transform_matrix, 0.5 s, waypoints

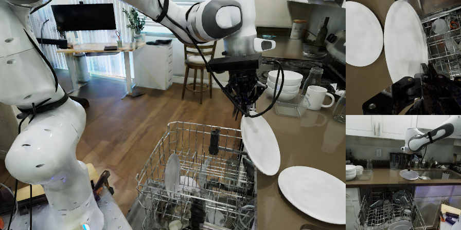R 495 -163 184, 5 -25 -97, -31 92 -26, 4. Camera -30 -507 493, 52 71 -48, 81 -59 1
matrix: -0.949 -0.310 0.052 0.495 -0.312 0.916 -0.252 -0.163 0.031 -0.255 -0.966 0.184; gripper: 0.004

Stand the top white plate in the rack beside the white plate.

matrix: -0.910 -0.415 0.015 0.425 -0.414 0.905 -0.099 0.032 0.027 -0.096 -0.995 0.188; gripper: 0.000
